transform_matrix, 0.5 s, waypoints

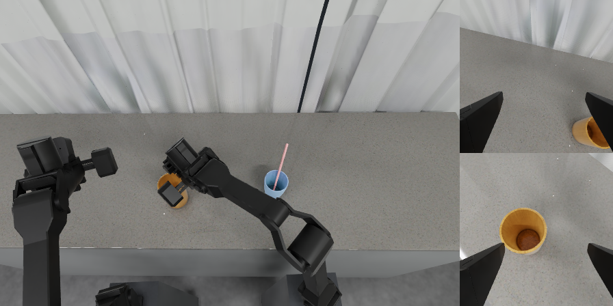R 345 102 204, 40 41 -82, 71 -70 0, 86. L 329 331 357, 73 17 -67, 24 -97 1, 86. Camera -22 -39 999, 48 0 -88, -4 -100 -2
right matrix: 0.571 0.714 0.404 0.345 0.586 -0.700 0.409 0.102 0.575 0.003 -0.818 0.204; gripper: 0.086
left matrix: 0.646 0.236 0.726 0.329 0.161 -0.972 0.172 0.331 0.746 0.006 -0.666 0.357; gripper: 0.086

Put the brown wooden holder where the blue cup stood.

done
